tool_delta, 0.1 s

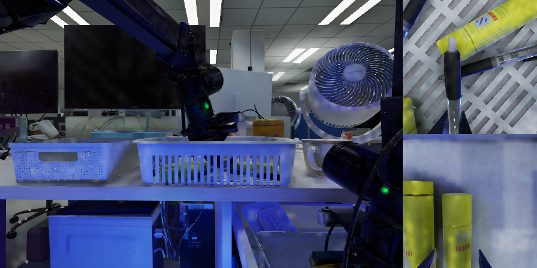R 224 238 302, 0 95 30, 100 1 -3, 33. L 32 72 485, 32 93 16, 61 -7 -79, 9. Camera 103, 0 2 100, 100 0 0

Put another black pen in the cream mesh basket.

R510499475500500500501 L500500500500500500491
